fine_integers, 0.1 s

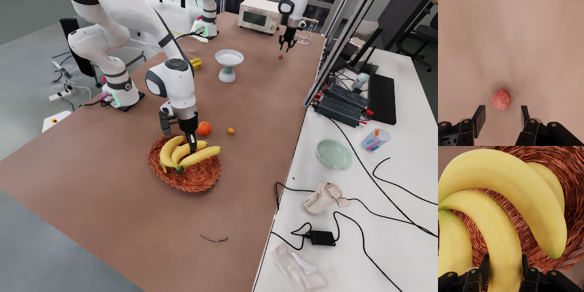R 568 -713 126, 12 -13 -98, -69 70 -18, 43. L 694 488 73, 0 0 -100, 98 -22 0, 50. Camera 837 -1081 768, -21 54 -81, 90 44 6
56816,-71299,12576,-11671,28399,-2568,4337,69420,48757,7320,-24466,-19655,59,4983

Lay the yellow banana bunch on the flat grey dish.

57419,-69295,13079,-12624,27944,-2538,2507,69420,48752,7319,-24470,-19640,38,4985
